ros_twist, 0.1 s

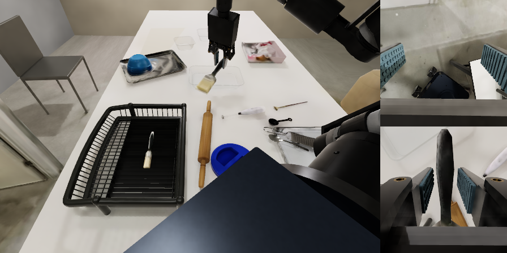R 565 -579 250, 17 -28 -94, -95 -31 -8, 29. L 357 495 339, 33 2 -94, 61 -77 20, 84. Base. Head -39 46. Camera 95 -37 606, 54 -44 -72, -63 -78 0

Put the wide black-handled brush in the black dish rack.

right_twist: {linear: {x: 0.023, y: 0.599, z: -0.225}, angular: {x: 0.24, y: 0.38, z: 1.14}}
right_gripper: {position: 0.000}
left_twist: {linear: {x: 0.000, y: 0.000, z: 0.000}, angular: {x: 0.00, y: 0.00, z: 0.00}}
left_gripper: {position: 0.084}
cmd_vel: {linear: {x: 0.000, y: 0.000}, angular: {z: 0.00}}
head: {pan: 0.00, tilt: 0.00}
